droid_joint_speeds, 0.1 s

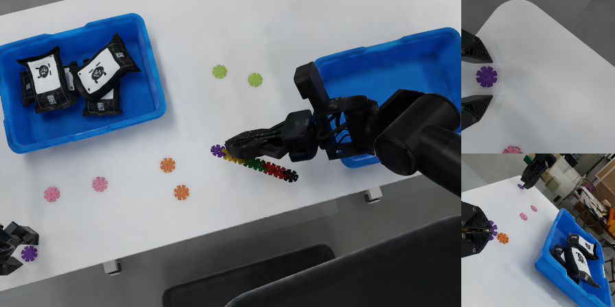R joints -13 -33 44 -81 -44 21 36, 357 -12 113, 18 86 -47, 68 -46 -57, 2. L joints -8 60 -38 -77 123 31 44, 280 438 28, 0 0 -100, 65 -76 0, 43. Camera 149 49 1008, 21 -6 -97, -26 -97 0

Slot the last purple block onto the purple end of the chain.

[0.00, 0.00, 0.00, 0.00, 0.00, 0.00, 0.00, 1.00, -0.03, -0.03, -0.02, 0.05, -0.02, 0.01, -0.01, 0.58]
